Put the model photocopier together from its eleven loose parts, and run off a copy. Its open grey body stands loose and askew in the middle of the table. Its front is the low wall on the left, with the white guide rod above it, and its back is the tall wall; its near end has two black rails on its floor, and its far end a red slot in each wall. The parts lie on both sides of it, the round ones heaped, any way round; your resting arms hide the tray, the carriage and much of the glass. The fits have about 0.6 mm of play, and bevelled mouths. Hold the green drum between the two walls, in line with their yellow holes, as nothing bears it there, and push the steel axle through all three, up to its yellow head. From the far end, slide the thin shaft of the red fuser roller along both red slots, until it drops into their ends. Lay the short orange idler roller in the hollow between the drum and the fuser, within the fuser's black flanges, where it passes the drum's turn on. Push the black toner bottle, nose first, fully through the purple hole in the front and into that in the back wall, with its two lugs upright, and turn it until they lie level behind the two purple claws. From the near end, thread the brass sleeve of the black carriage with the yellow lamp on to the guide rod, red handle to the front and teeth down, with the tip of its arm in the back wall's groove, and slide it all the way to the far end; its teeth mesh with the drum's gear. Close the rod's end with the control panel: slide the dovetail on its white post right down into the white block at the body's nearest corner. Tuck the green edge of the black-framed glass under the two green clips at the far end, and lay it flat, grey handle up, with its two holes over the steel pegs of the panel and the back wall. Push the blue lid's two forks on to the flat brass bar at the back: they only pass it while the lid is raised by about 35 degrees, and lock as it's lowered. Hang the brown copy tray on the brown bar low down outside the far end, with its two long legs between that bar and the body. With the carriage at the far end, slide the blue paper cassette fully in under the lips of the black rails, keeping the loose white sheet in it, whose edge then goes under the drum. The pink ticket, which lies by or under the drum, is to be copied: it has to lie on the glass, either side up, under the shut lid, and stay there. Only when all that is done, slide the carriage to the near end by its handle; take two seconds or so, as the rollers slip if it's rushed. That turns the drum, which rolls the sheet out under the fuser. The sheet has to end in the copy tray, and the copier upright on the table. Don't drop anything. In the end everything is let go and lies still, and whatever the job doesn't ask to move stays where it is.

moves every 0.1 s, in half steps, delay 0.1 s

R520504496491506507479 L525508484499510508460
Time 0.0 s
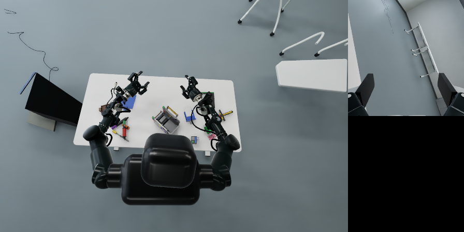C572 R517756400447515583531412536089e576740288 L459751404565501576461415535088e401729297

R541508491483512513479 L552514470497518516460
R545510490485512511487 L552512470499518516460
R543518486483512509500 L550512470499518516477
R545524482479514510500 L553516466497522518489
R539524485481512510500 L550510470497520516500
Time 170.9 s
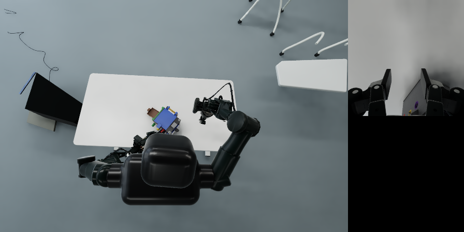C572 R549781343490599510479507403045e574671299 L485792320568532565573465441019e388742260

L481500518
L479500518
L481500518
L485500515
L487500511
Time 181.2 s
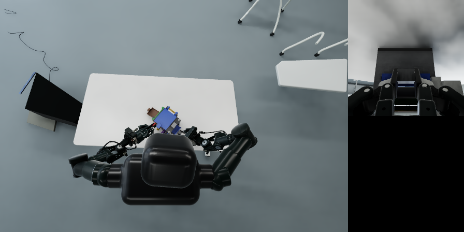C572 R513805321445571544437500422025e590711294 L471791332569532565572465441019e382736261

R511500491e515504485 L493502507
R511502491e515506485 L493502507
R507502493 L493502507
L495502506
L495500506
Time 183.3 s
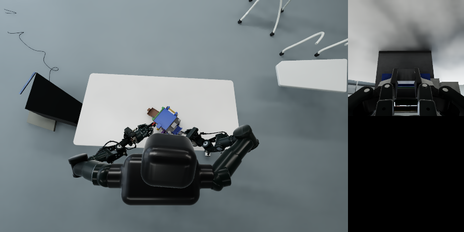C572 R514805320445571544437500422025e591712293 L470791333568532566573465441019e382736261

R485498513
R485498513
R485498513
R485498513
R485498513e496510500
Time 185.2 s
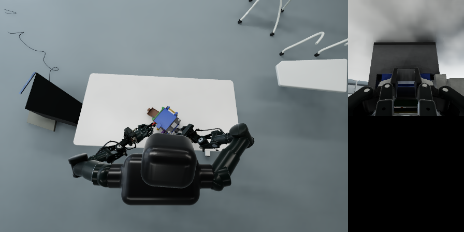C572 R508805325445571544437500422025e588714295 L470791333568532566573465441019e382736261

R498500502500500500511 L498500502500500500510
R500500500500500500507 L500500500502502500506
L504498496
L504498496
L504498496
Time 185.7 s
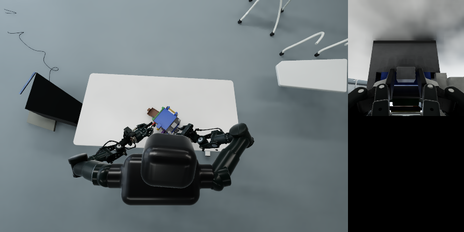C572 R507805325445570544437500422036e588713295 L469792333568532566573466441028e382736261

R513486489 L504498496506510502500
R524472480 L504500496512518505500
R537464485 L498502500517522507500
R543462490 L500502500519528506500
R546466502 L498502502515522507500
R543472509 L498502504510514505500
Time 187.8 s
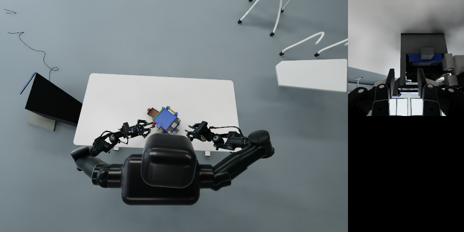C572 R526790325445570544437500422036e601697282 L469792332589524538539497408028e384736270

hold
hold
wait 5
L506500496
L509500493
L511500491
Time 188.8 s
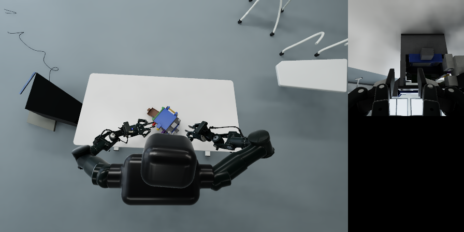C572 R526790325445571544437500422036e601697282 L470792332590524536537500407028e385736271

L511502489
L513502487
L513502485e498494506
L513502485e497494508
L511500487
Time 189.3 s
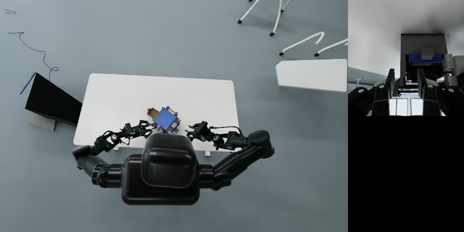C572 R526790325445571544437500422036e601697282 L473792330590524536537500407028e385736271

L511498489
L511500489
L511502489
L511502487
L513502485
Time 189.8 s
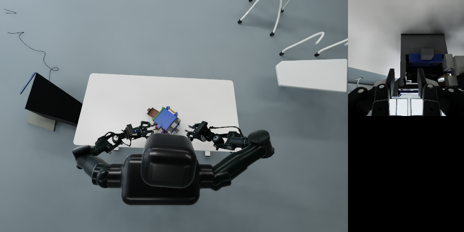C572 R526790325445571544437500422036e601697282 L475792328590524536537501407028e385736271

L515502483
L517502483
L517502483
L515500483
L515500483
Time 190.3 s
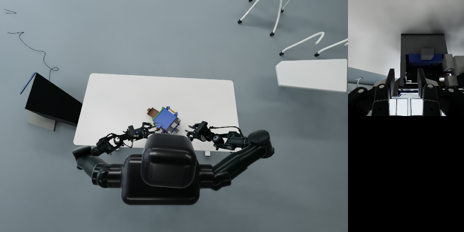C572 R526790325445571544437500422036e601697282 L478792326590524536537501407029e385736271

L517502483
L517502483
L515502483
L515502483
L516502481
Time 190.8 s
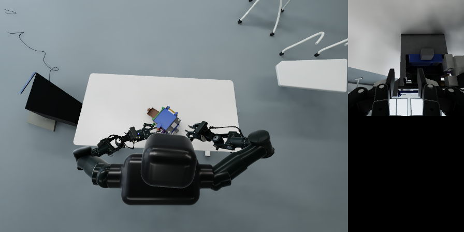C572 R526790325445571544437500422036e601697282 L480792324590524537538501407029e385737270

L518500480
L515500485
L515500483e501498508
L517502483e501498508
L515500485
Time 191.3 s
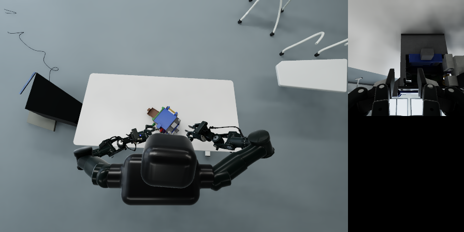C572 R526790325445571544437500422036e601697282 L484792321590524536537500407029e386737270

L515500487
L517500485
L513498485
L507498489
L503500492
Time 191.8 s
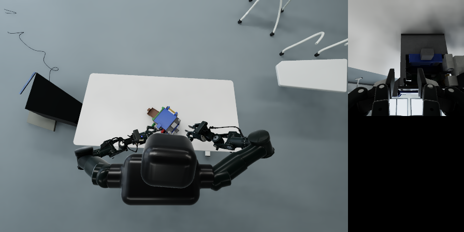C572 R526790325445571544437500422036e601697282 L486792320590524536537501407029e386738270

L503500494
L503500494
L503500494
L503500494
L503500494
L502500494
hold
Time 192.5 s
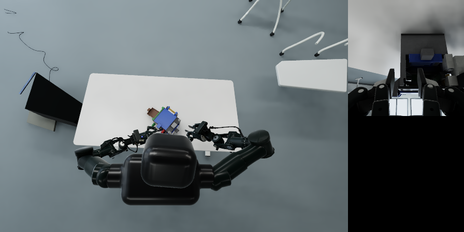C572 R526790325445571544437500422036e601697282 L486792319590524536537500407029e386737270

hold
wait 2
L473490490498502504500
L446478482497502508500
L453484494498498506500
L456476508494492519509
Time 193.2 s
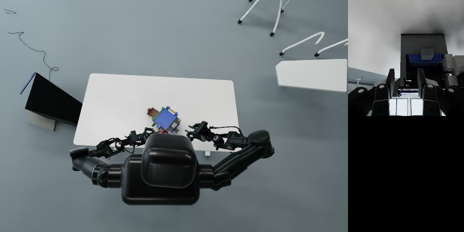C572 R526790325445571544437500422036e601697282 L481789315591527533534499406029e381732269

L456460508488492529509
L462452523491490533506
L473458534491486533500e478430524
L485460537492486531500e490446529
L487464537492486531500
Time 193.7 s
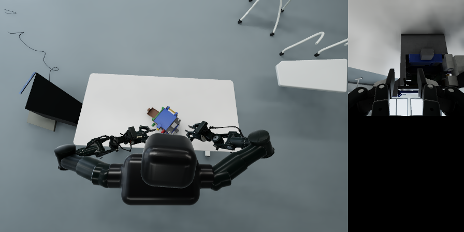C572 R526790325445571544437500422036e601697282 L474782316578553534541497409037e374718270

L493470539490482529500
L497476536490482527500
L502480530490482525500
L504484530490480525500
L510488525490480523500
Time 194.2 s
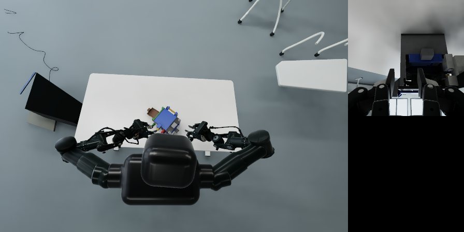C572 R526790325445571544437500422036e601697282 L472778322555576535556497417037e377714281

L514490523490480521500
L518496519488480519500
L516500523488478521500
L497502538490470529500e648284612
L494502551493466533500e659326575
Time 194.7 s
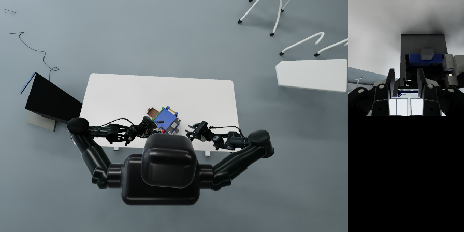C572 R526790325445571544437500422036e601697282 L478780319539588526568491428037e393702301

L498504552500478526500e622398540
L511508541507496511500
L508522519
L505524514e535494507
L501512510502498500484e528486504
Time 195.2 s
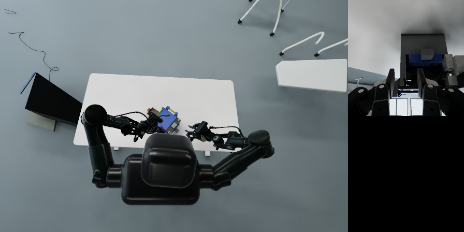C572 R526790325445571544437500422036e601697282 L479785326524593527577498437037e414684311

L499498512504500502484
L499494512504498502490
L501494510
L501494510
L501494510
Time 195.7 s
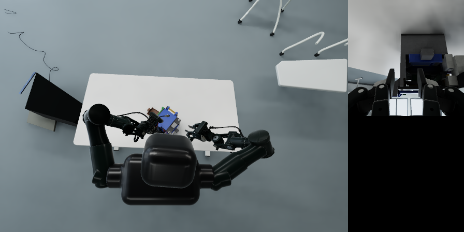C572 R526790325445571544437500422036e601697282 L479786326523593527577499437025e417682311

L501482510496498504507
L503468510491498509500
L505462512491500509500
L505462512491500509500e537442487
L507464511491500509500e547438484
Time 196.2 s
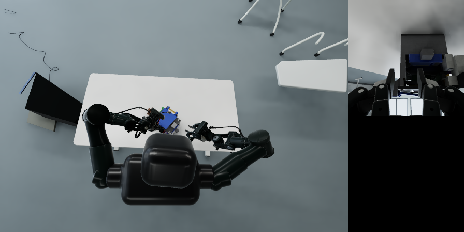C572 R526790325445571544437500422036e601697282 L478781327518596521578499437025e418678310

L507462515493502511500
L509464515491500511500
L509466515489500511500e543466484
L511468515491500509500e547466484
L512466519493502509500
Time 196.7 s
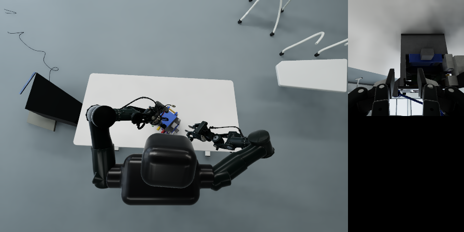C572 R526790325445571544437500422036e601697282 L480772329508599509578499438025e429666306

L511472517491502509500
L511476515493500507500
L511480513495500506500e537492491
L511480513495500506500e539492489
L507488509496500504490
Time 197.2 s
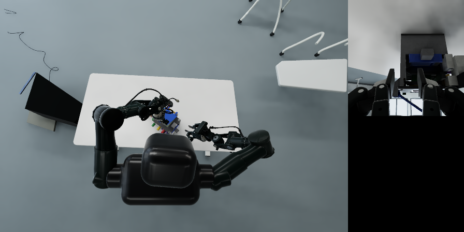C572 R526790325445571544437500422036e601697282 L482766331501600500578499437026e437664304

L502496506
hold
hold
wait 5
L500500502500500500507
hold
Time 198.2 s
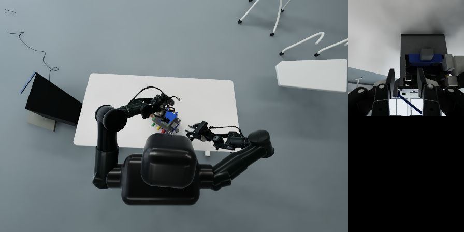C572 R526790325445571544437500422036e601697282 L483765332500600499578500437025e440664304

hold
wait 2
L504492504504500498500
L509484507506500496500
L511478513507500493500
L513478517509500491500
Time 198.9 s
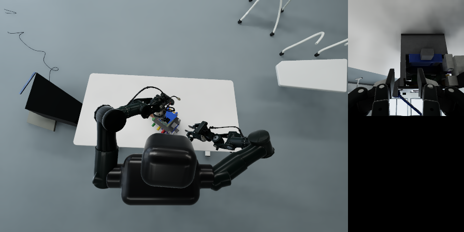C572 R526790325445571544437500422036e601697282 L484763333502600502578500437026e439663303

L513480515507500493500
L513480515507500493500
L513480517507500493500
L513482515507500493500
L509488509506500496500
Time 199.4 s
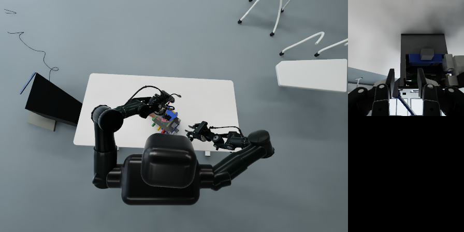C572 R526790325445571544437500422036e601697282 L487759338507599509578500437026e437661302

L502494502
hold
hold
hold
L493508493496500502500
L489518487494502504500
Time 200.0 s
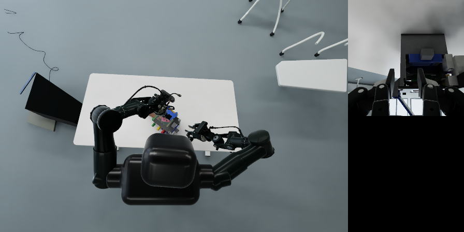C572 R526790325445571544437500422036e601697282 L487758338509599510578500437025e437660302

L484526481493502507500
L482528479493500507500
L484528479493500507500
L486528481494500504500
L486528481
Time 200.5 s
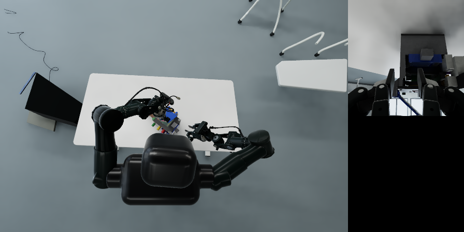C572 R526790325445571544437500422036e601697282 L484763335505600505577500437026e437662303

L487528483502500500500
L489528485506500496500
L489528485505500494500
L489528485507500491500
L489530487509498491500
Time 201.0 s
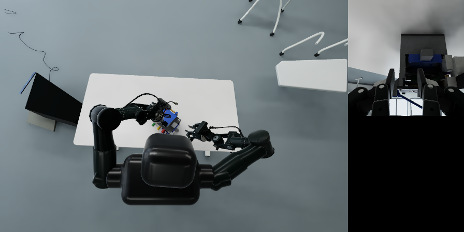C572 R526790325445571544437500422036e601697282 L482769331507599508577500436025e434663304

L491530487509498491500
L491530489509500491500
L493530491509500491500
L493530491507500491500
L493528493507500493500
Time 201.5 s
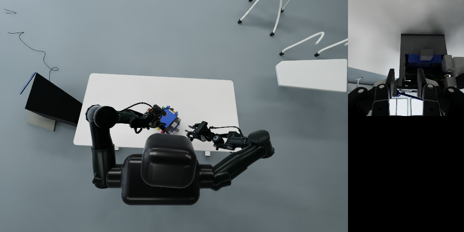C572 R526790325445571544437500422036e601697282 L480777329516597519577500436025e430666306

L495526492505498494500
L498520496506498496500
L498512498e508504501
L498512498504500498500
L500512500506500496500
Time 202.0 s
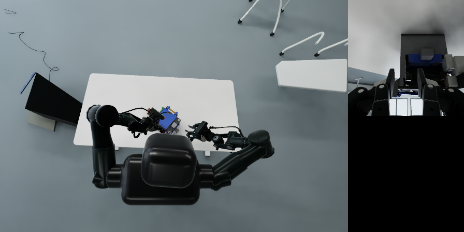C572 R526790325445571544437500422036e601697282 L479782328520595524577500437025e429669308

L500514500506500496500
L500514500506500496500
L500510500
L500506500
hold
